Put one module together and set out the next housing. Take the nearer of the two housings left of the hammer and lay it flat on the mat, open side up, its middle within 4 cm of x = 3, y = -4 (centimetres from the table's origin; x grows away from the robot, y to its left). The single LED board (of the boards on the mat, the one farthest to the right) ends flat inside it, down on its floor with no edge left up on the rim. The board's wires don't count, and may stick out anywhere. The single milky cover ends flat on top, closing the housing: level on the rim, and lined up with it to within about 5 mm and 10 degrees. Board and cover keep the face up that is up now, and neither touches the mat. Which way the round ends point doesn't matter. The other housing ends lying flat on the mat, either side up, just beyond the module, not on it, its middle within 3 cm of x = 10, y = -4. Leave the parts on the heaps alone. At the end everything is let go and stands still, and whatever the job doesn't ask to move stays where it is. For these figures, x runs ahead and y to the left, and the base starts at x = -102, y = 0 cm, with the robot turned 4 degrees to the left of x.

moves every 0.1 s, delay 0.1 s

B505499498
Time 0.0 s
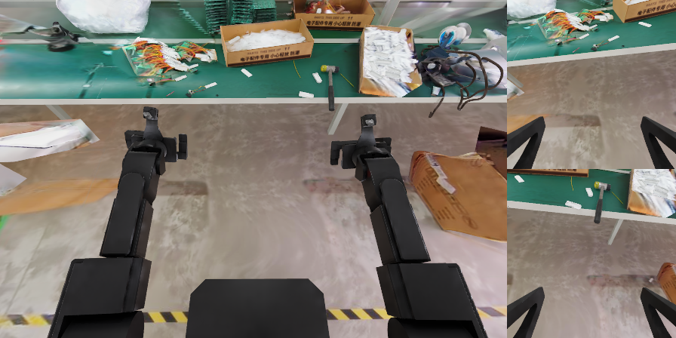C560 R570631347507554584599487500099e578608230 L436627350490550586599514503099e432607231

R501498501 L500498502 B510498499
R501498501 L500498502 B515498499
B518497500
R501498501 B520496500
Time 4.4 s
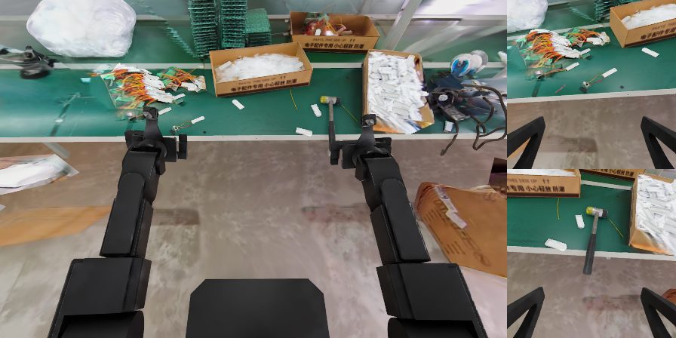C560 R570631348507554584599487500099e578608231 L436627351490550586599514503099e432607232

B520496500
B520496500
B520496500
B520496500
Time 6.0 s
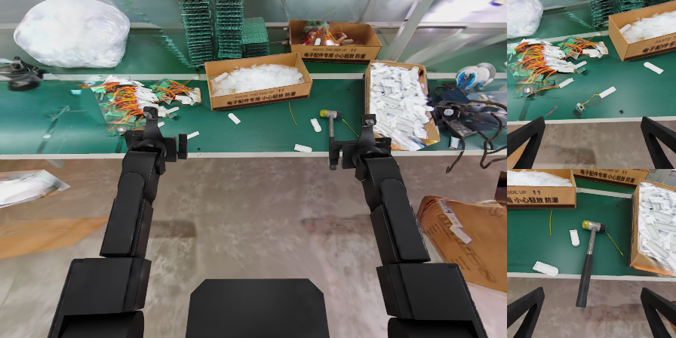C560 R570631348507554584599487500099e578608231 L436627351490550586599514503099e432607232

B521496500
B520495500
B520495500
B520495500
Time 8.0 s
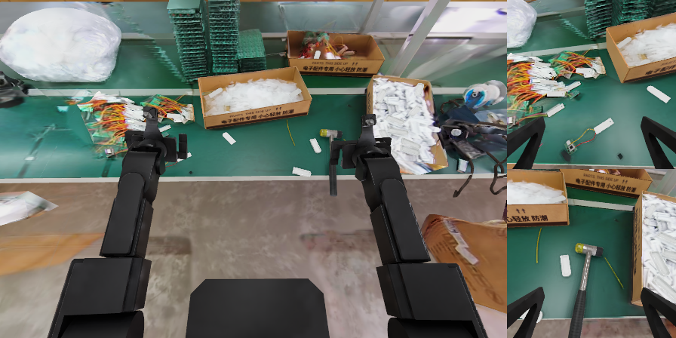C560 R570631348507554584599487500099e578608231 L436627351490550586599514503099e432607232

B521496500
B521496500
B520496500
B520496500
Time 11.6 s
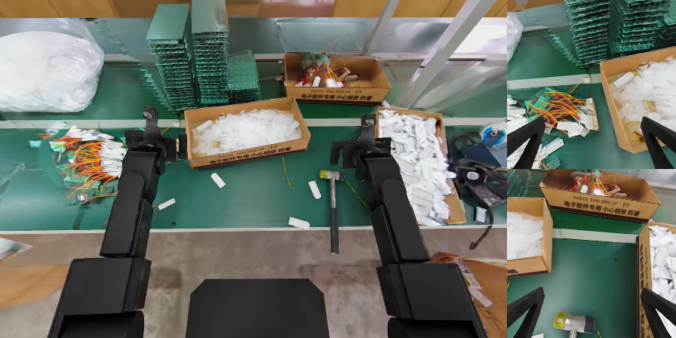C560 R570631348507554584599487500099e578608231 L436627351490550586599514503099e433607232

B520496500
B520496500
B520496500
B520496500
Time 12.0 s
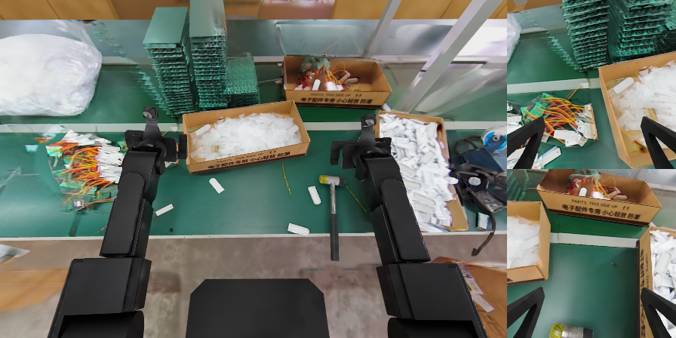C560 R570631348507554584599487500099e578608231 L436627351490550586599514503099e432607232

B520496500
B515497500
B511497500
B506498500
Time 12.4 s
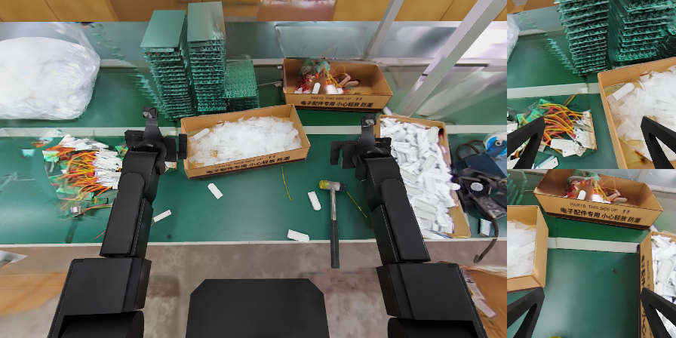C560 R570631348507554584599487500099e578608230 L436627350490550586599514503099e432607232

hold
hold
hold
hold
R495502492497497500460 L499502492497503500460
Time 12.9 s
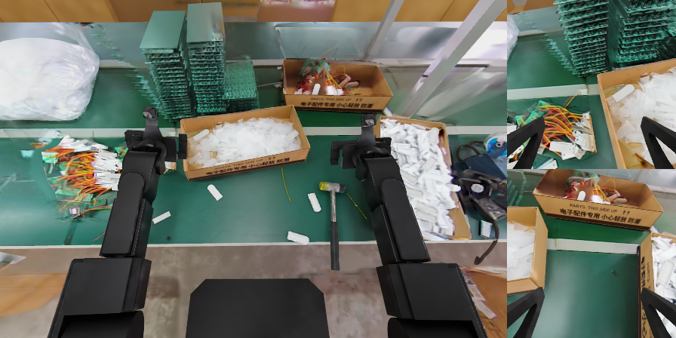C560 R570631347507554584599487500099e578607230 L436627350490550586599514503099e432607231

R489504484494494501460 L498505484494505499460
R481504471489488500463 L492507474490509500460
R477508459483482499483 L487511465486513501478
R476507455480477497500 L483511462482517503494
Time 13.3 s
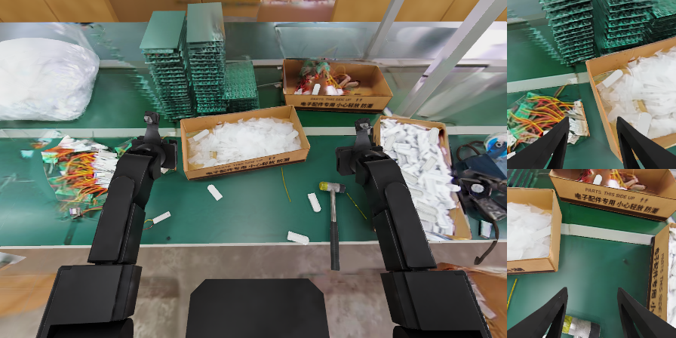C560 R564634339496565576599490514049e581607227 L438631343502560580599511489045e427606228

R476505457478474495500 L483510463480520504500
R476504461479472492500 L484508466480520507500
R477505463480472490500 L485511466479520509500
R477506466482473489500 L493513467479522509500
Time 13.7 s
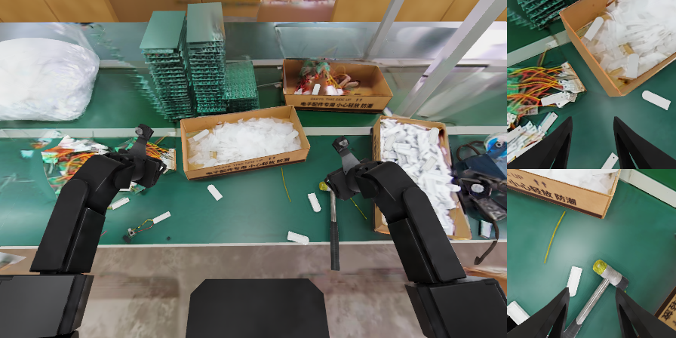C560 R553639319480588543585495552047e591603226 L434636328518582555591508459042e410599225

R477504469484473488500 L490515469479522511500
R476508465486472487500 L487516470480521512500
R475511464488472486500e512490526 L486519468481520514500
R473516458489473486500e510491523 L487523465483520515500
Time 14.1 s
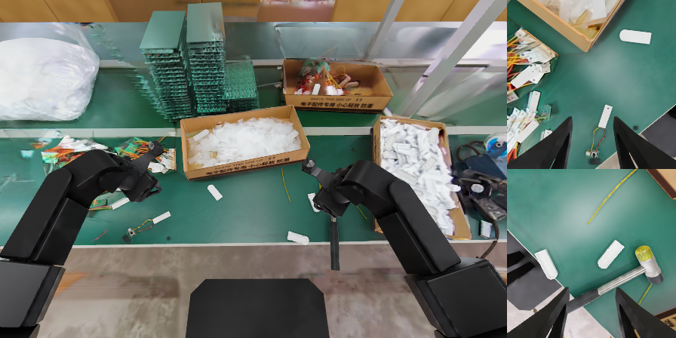C560 R543643304485598513558498581047e595601233 L432641314516596523572504430042e400592230

R473518456492472486500 L489526464484519515500
R474522460495480492500 L489528470488513512500e487487508
R476524468498489496500e496501503 L490529479493508508500e490490506
R484524480498496499500e498499506 L489524489496504505500
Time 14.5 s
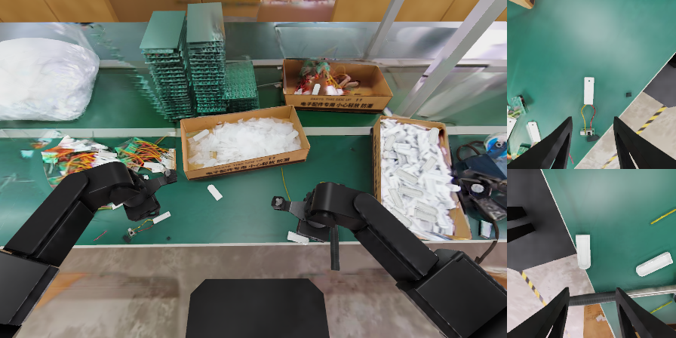C560 R534650289499600502531499595047e596600239 L430651302504600502553500415042e395588233

R494524489498497499500 L493520497
R506519500 L495514501
R506515501 L498511500
R503508501e503497507 L500507499
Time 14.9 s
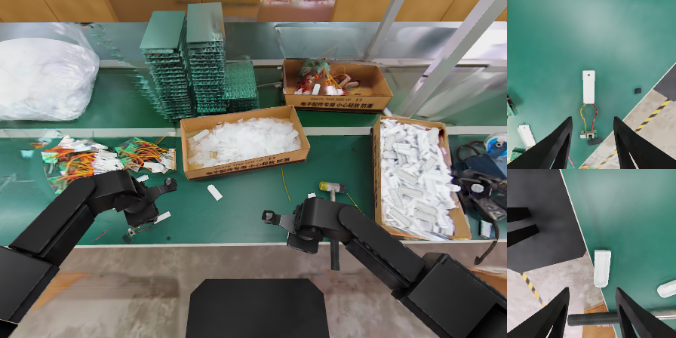C560 R530657285498600500527500596047e595600240 L427658301501600500552500415042e395586235

R503504500e503497507 L502504499
R504501502 L503503500
R506502501 L504502500
R505502501 L504503499
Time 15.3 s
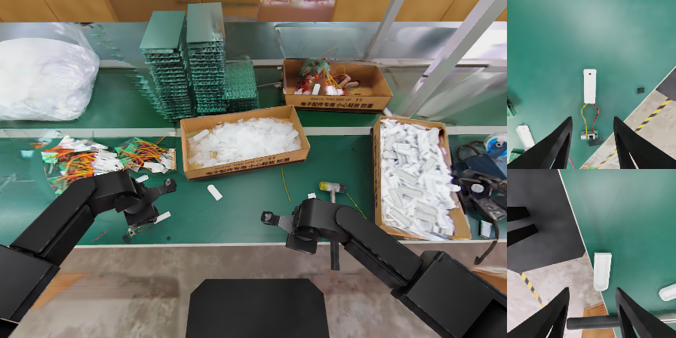C560 R530658285499600500527500596047e595599241 L426658301500600500552500415042e395587235

R505502501 L504502499
R504501501 L503502499
R502501500
hold
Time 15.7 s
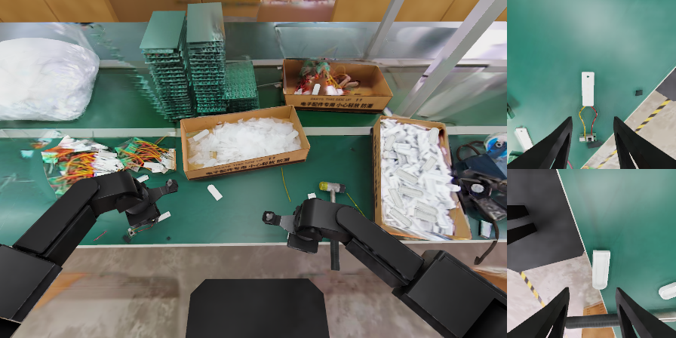C560 R531659285499600500527500596047e595599241 L427659301501600500552500414042e395587235

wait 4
R502505502 L501506502
R504511503500501499500 L503512504501501501500
R507515504 L505515504
R506516503 L505515503
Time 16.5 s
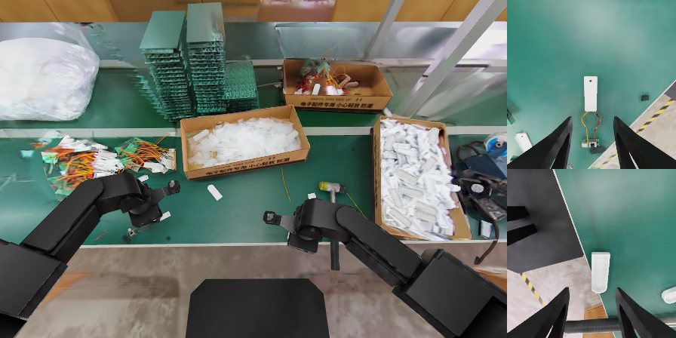C560 R531661286499600500528501596047e595599242 L428662302499600501551501414042e396588236

R504517503e500498509 L501517503
R502518503e498498510 L499518502
R503514503 L499515500
R504512502 L500512500
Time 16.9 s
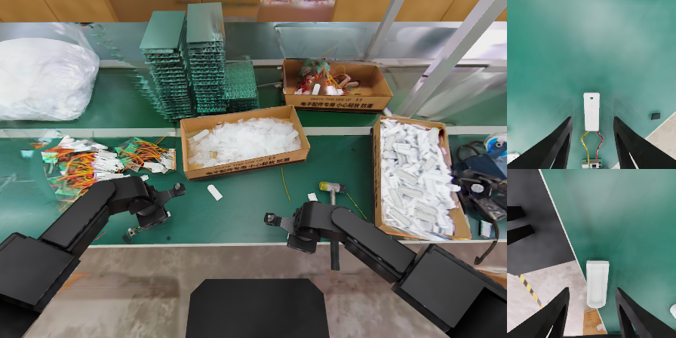C560 R532668287499600500528501596047e595598244 L429669303500600501550501413042e399589239

R500507501 L499507501
R498504501 L500504501
R496501502 L499502500
R496500501 L499502500
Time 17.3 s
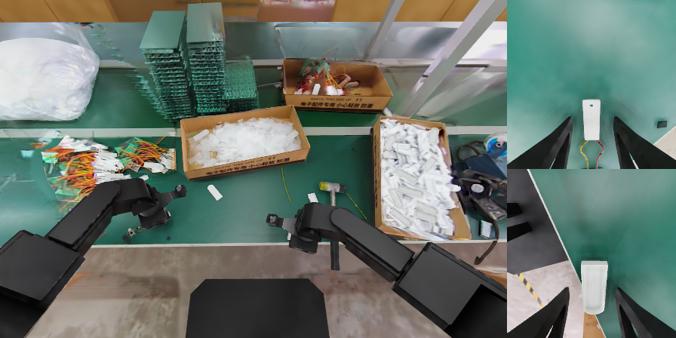C560 R534671287500600499529501596047e595598245 L429671303500600500550500413042e400590240

R496499501 L499502500
R495499501 L499502500
R495499501 L499502500
R495499501 L499502500
R495499500 L499502500
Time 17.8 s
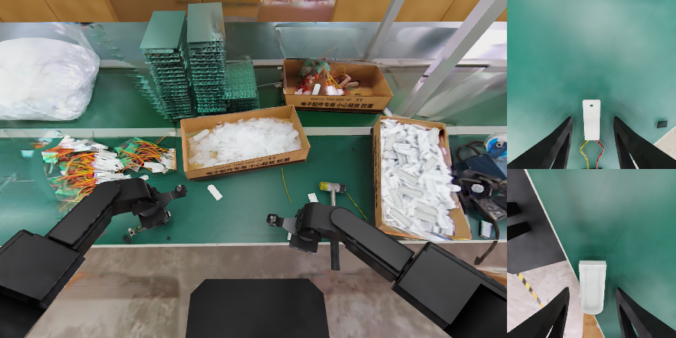C560 R534671287501600499529500596047e595598245 L429671303500600500550500413042e400590240

R495499500 L499502500
R496499500 L499502500
R498500500 L499502499
L499502499
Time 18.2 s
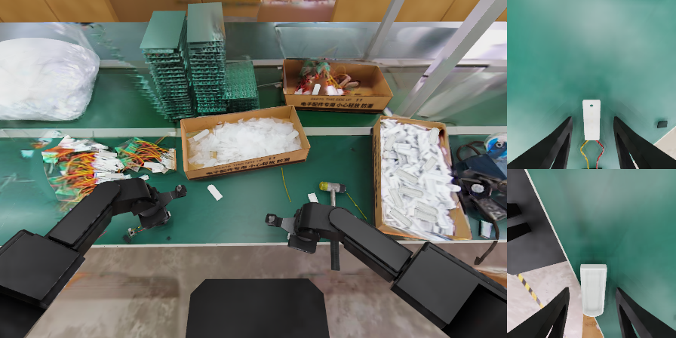C560 R533671288500600500528500596047e595599245 L429671303500600500550500413042e400590240

L499502499
L499502499
R500500500500501500469 L499502499500499500468
R500500500500501500469 L499502499500499500468
R500500499499500500481 L498501500500498500481
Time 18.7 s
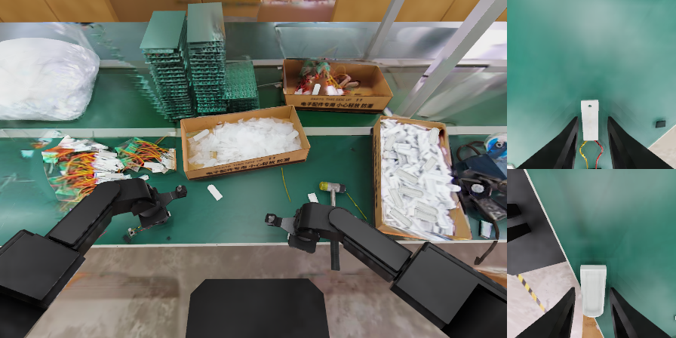C560 R533671288500600500529500596028e594599245 L429671303500600500549500413022e400590240

R500500499499500500495 L498500499
R500500500500501500495
R500499500500501500495 L499501498
R499491500500501500505 L500493498500500500506
R498483500 L500485498
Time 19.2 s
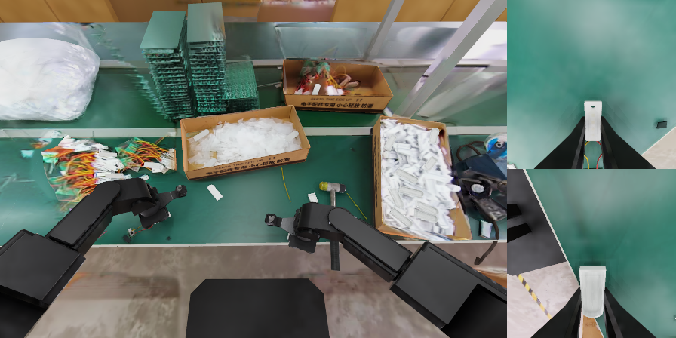C560 R533671288501600500529500596021e594599245 L429671303499600500550500413014e400590241

R486478509500502501500 L510478502501508499500
R475476517501504502500 L517475504501516499500
R456481529502507503500 L524478506501524499500
R445486536502510503500 L527479511503529500500
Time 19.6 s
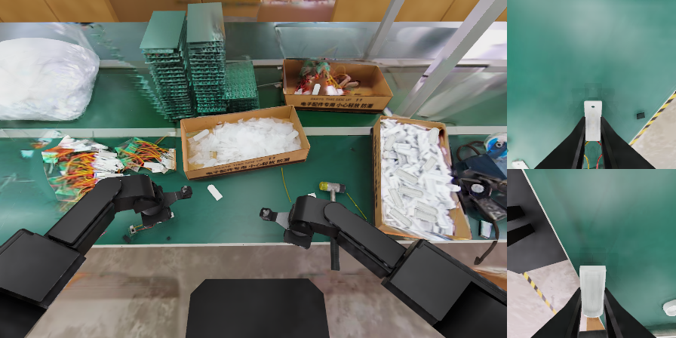C560 R527665290502600499533501594021e590600247 L435666302500600498537498407014e400589242

R451499533501509501500e456503532 L525484511503530501500
R464510527500506500500e464498530 L527488507501529500500
R487519515499502497500 L524491506501524500500
R496521507498501497500 L526493506501519499500
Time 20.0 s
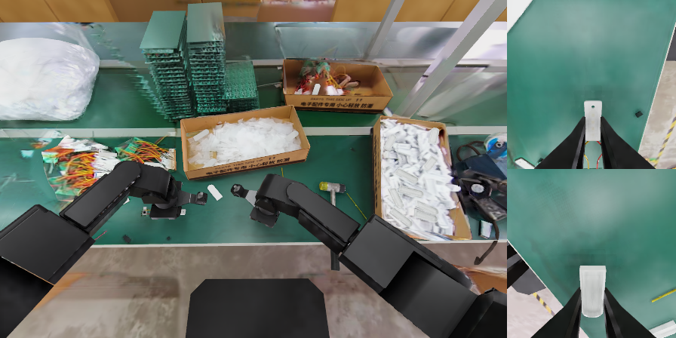C560 R508663303498600501543500590021e574602257 L444661305499600499497499400014e401587252

R501518501 L524495504501514499500
R503513502 L520495504501510499500
R503507503 L514496503501507499500
R502505502 L511496503501505500500
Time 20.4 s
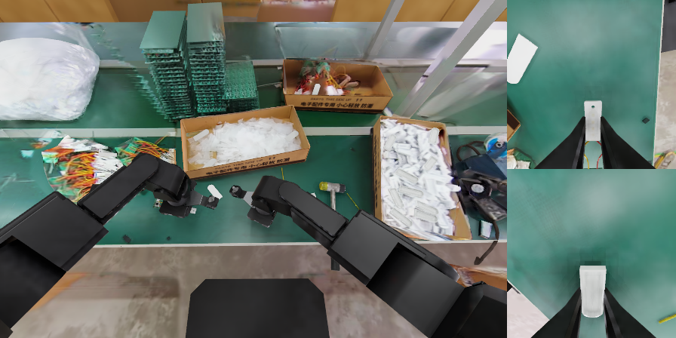C560 R508670304500600499544501590021e570601260 L452660306499600499480499402014e404586258

R501502501 L508496501501503500500
L505497501e498495505
L503497500e496494504
L500496500
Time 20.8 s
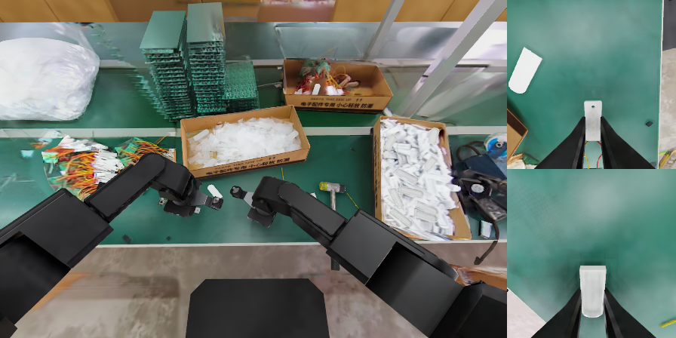C560 R508671304500600499544501590021e570601260 L454660307499600500476499403014e406586260

L498496500
L498496500
L497497500
L496498500
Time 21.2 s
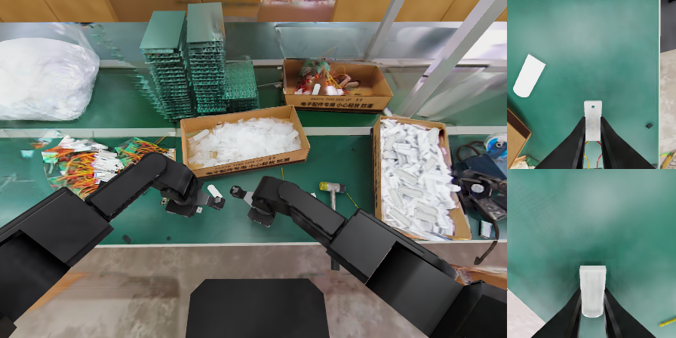C560 R508671304500600499544501590021e570601260 L455659307500600500476500403014e405586260

L497499500
hold
hold
hold
R500500500500500500518
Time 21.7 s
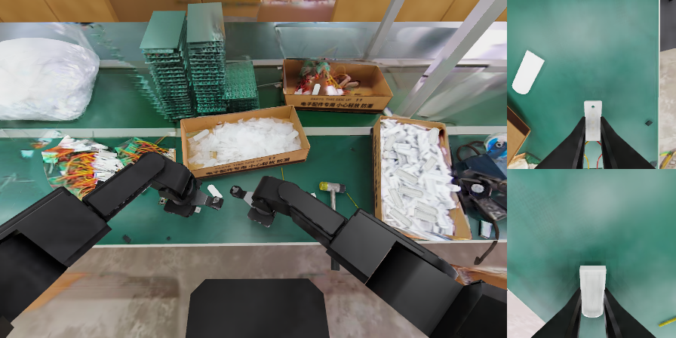C560 R508671304500600499544501590021e570601260 L454659307499600500476500403014e405585260

R500500500500500500518
R500500500500500500512
hold
hold
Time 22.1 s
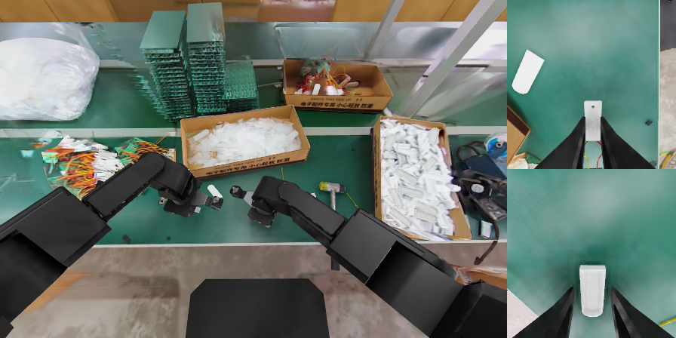C560 R508671304500600499544501590037e570601260 L454659307499600500476500403014e405585260

hold
hold
R501490500500501500511
R501480500500502500511
R513470504502512502507
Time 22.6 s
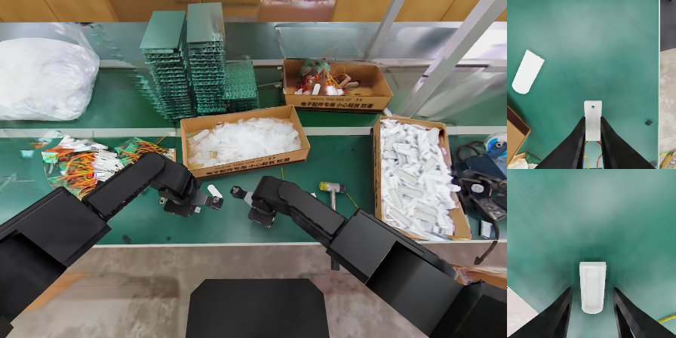C560 R508669304502600499543500590044e571601260 L454659307499600500476500403014e405585260

R530467507502522503500
R552476506500531502500 L511499498500501500500
R560483506500537501500e534501473 L521499497500502500500
R562487508500539502500e531499476 L544498494500505498500e522509510
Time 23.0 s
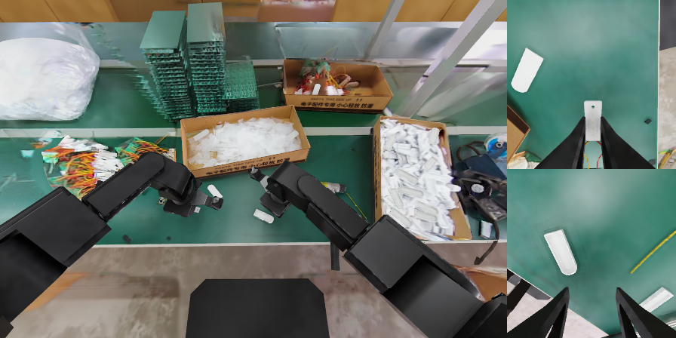C560 R521658308501600500572499570048e577602254 L454659307498600500476500403014e406586261

R565488510501539501500 L566498491499508497500e534514514
R561495508500531501500 L581497491500512497500
R555501506500520500500 L585497491500513497500
R539509504500510500500e522491498 L580500490499511498500
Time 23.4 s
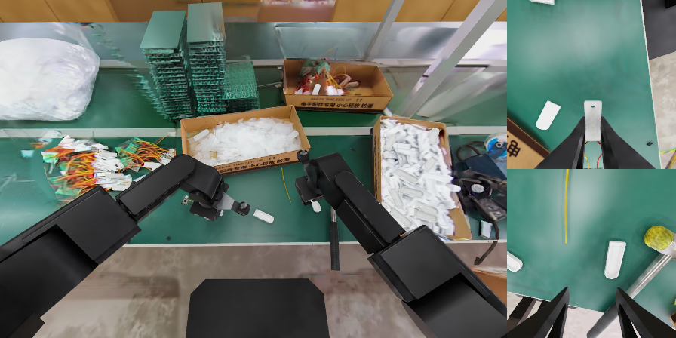C560 R543655313500600501595500530048e586602247 L476658304498600501465500406014e417590265

R525516502499505500500e518491503 L575503491499509498500
R516518497498501498500 L558508494499504499500
R507513500 L544512498
R505506500 L523516502
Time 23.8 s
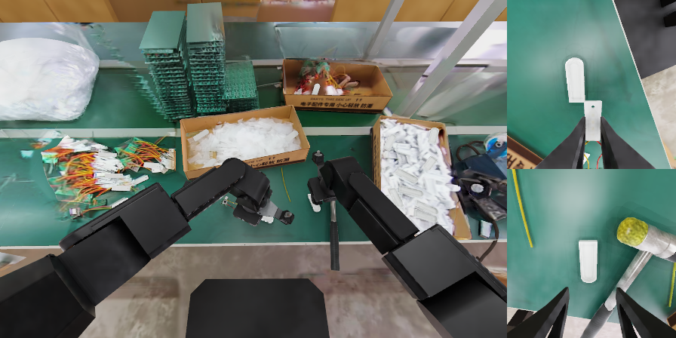C560 R550660314500600501597500523048e591600247 L501659302501600501456501410014e435594271

R504503499e507494507 L512517504
R502500500e509493508 L504514504
R507500500 L504510502
R508500500 L507504500
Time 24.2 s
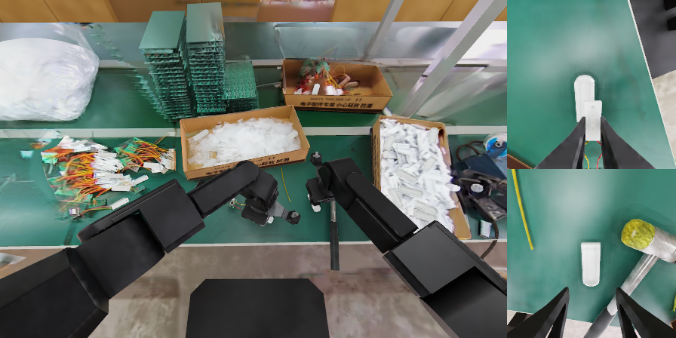C560 R550661314499600500597500524048e592599249 L505664303501600500457500410014e440593273

R506501498 L507501500
R506501498 L507500500
R504501498 L507500499
L507500499
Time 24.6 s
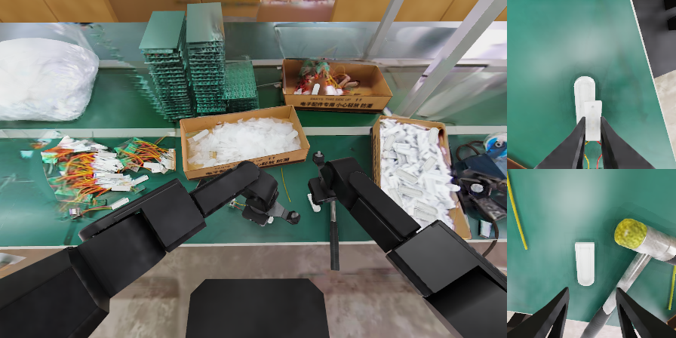C560 R551661314500600500597500523048e593598249 L505665303501600500457500410014e441593274

L507500499
L505500499
L502501499
hold
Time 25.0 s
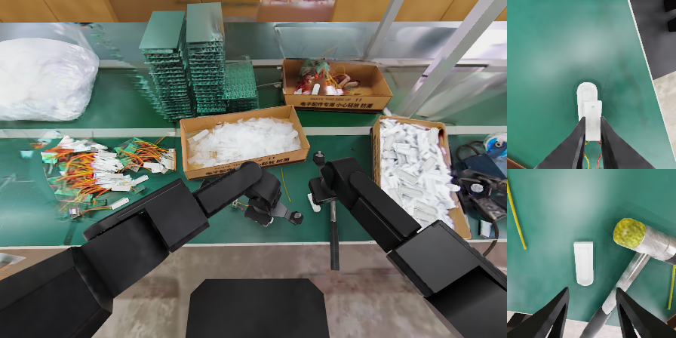C560 R551661314500600500597500523048e593598249 L506665303501600500456500410014e442593274

hold
hold
hold
hold
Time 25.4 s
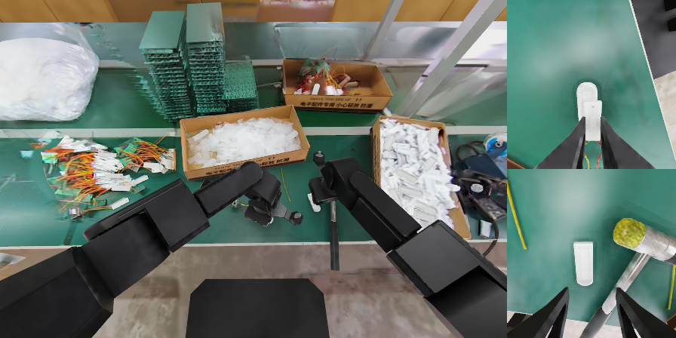C560 R551661314500600500597500523048e593598249 L506665303501600500456500410014e443593274

hold
L501503501
L501507502
L501508502
L500506504
L500504505
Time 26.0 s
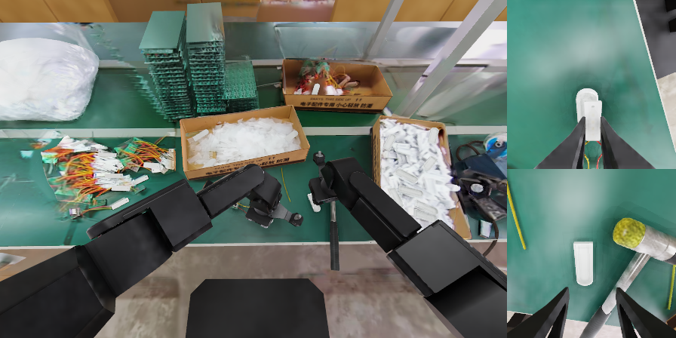C560 R551661314500600500597500523048e593598249 L507668303501600500456500410014e444593274

L500503503
L499501503
L500499502
L500498502
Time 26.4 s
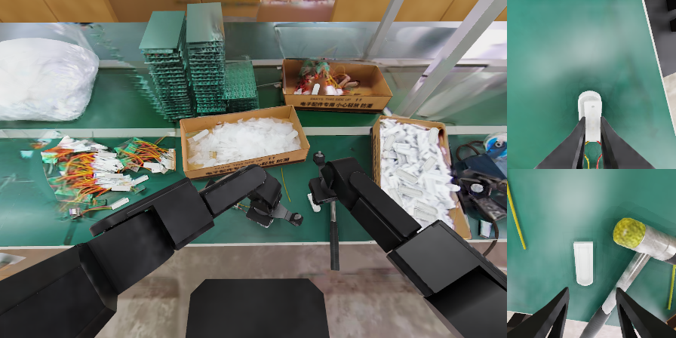C560 R551661314500600500597500523048e593598249 L507669304500600500456500410014e445593275

L500499502
L500498502
L499499502
hold
hold
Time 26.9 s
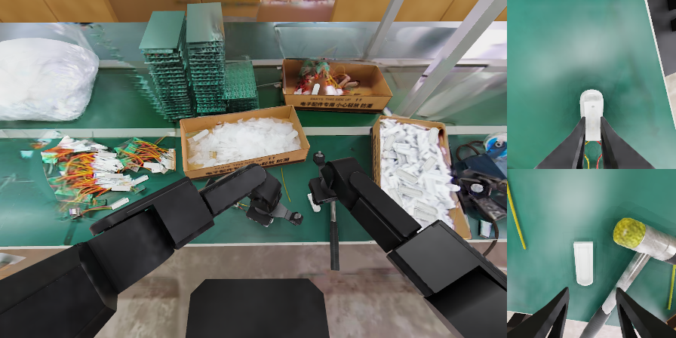C560 R551661314500600500597500523048e593598249 L507669304500600500456500410014e445593275

hold
L500500500500500500516
L500500500500500500516
L500500500500500500511
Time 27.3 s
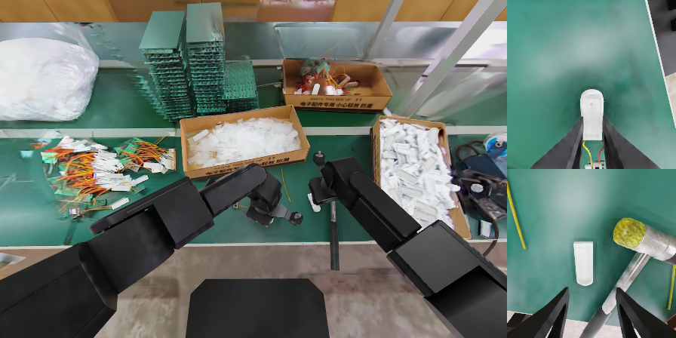C560 R551661314500600500597500523048e593598249 L507669304500600500456500410024e445593275

hold
hold
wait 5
R497496500 L499491501500501500517
R493492499 L498482501500501500517
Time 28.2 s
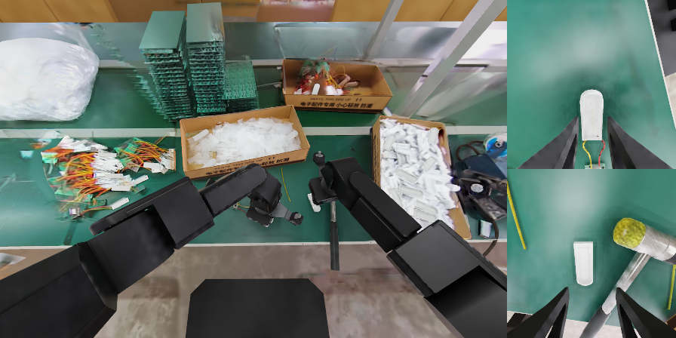C560 R551661314500600500597500523048e593598249 L507669304499600500456500410032e444592276

R491495501 L487474508499505498510
R490499503e500497509 L475471516500509498500
R492504502e501495511 L448477530502513500500
R497504503 L436481534502518500500
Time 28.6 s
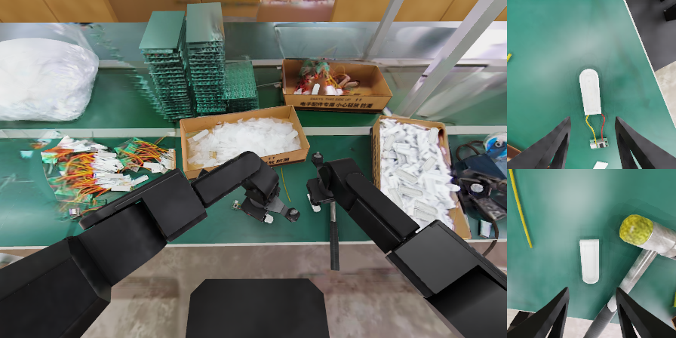C560 R549661313499600500597501523048e593598250 L503660307502600498446499416045e439588279

R503502504 L429487535503520503500
R503502502 L432490533502520503500e463438537
R502500502 L444497524501514503500e475450527
R501499502e505494509 L450501520501509504500
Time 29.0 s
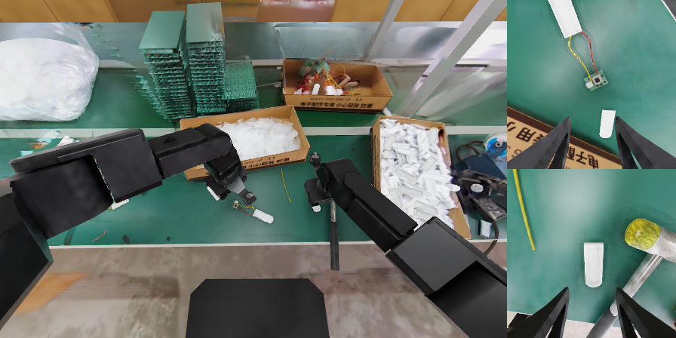C560 R549661314500600500597500523048e593597251 L479656320502600499426501433045e425570292

R501499502e506492511 L470511509499503502500
R503498504 L479518503
R501498503 L487516502
L492513499
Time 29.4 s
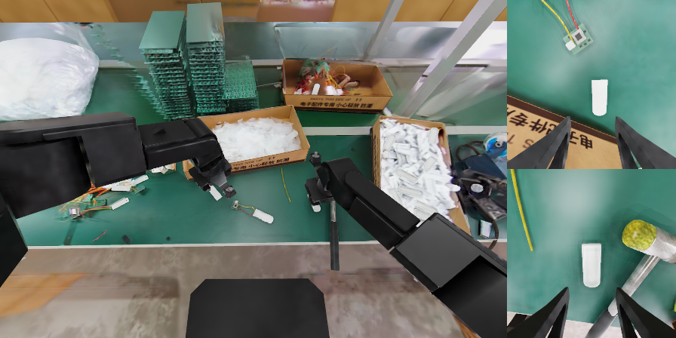C560 R549661314500600500597500523048e595595253 L469659326500600500422500437045e423562296

R498500499 L500509496
Re503495506 L502506494
Re503495506 L502504494
R502499501 L500503495
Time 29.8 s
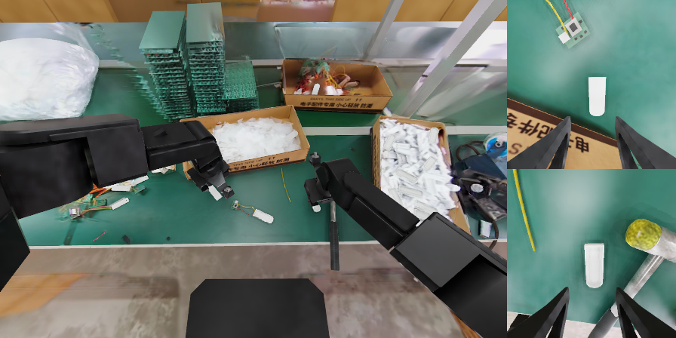C560 R548662314499600500597501523048e595595254 L468661326500600500423500436045e424563296

R502499501 L500503495
L500503496
L500503496
L500501498
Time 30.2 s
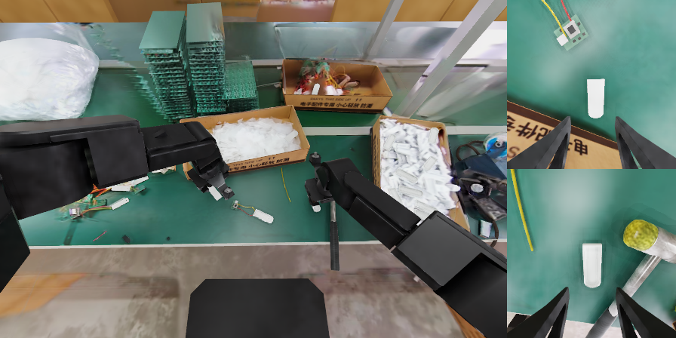C560 R549661314500600500597500523048e596595255 L468661326500600500423499437045e424563296

hold
hold
hold
hold
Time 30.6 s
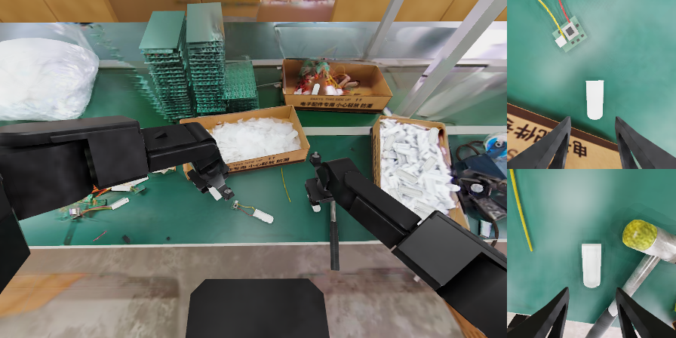C560 R549661314500600500597500523048e596594255 L468661325500600499423499437045e424563296

hold
R499505501499499499500 L499505499
R499509502 L498510498500499499500
R498513503 L496514497
R495514501 L495514497
R491516500 L497514500
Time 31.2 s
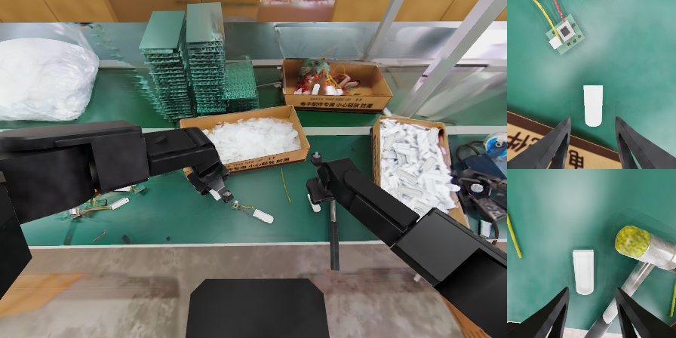C560 R551664316502600500597498523048e595594256 L468665325501600500423500436045e425565295

R490516500e492500508 L499514502
R492513499e495499508 L499512502
R496510500 L498510501
R496507500 L497506502
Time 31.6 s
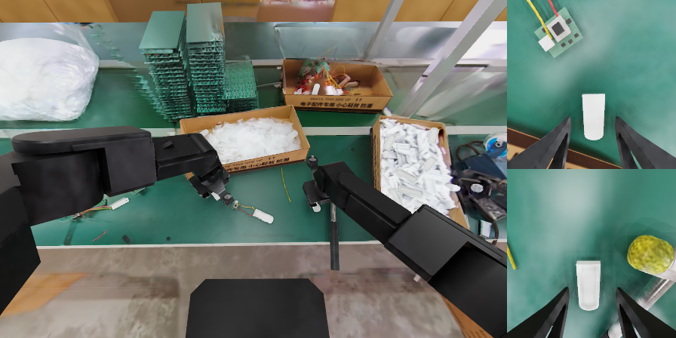C560 R550669316501600500597499524048e594594258 L468670325501600500423500436045e428567295

R494506499 L498504501
R491503498
R490502499
R490501499
